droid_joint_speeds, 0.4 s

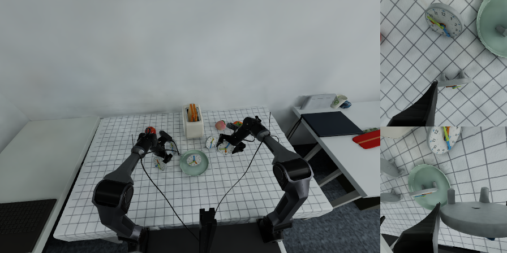R joints 8 101 -85 24 69 19, 362 -159 160, 7 39 -92, -26 -88 -39, 92. L joints -13 94 -73 -5 56 33, 357 194 143, 24 -12 -96, -70 -71 -9, 98. Camera -112 53 874, 67 -2 -74, -6 -100 -2

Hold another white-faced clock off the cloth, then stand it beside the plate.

[-0.14, 0.17, 0.23, -0.64, -0.31, -0.57, 0.22, 0.06, 0.13, -0.10, 0.10, 0.13, -0.21, 0.00]
